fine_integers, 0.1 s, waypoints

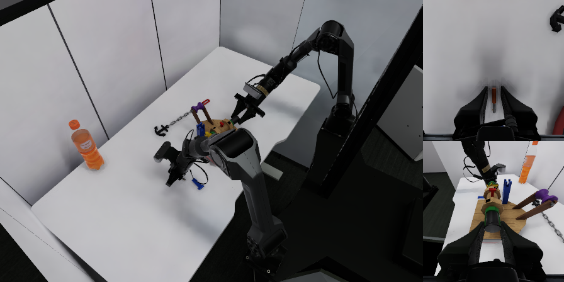R 319 -68 113, 21 88 -43, 97 -23 -1, 30. L 406 222 19, 40 6 -91, 14 -99 0, 25. Camera -38 620 937, 36 -51 -78, -82 -57 0
31897,-6793,11265,-17394,-13638,-10900,2967,40570,22162,1891,-30379,-2175,-6465,2542

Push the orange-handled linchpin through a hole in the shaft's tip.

31826,-6722,11270,-17427,-13607,-10890,1526,40549,22202,1925,-30357,-2223,-6514,0
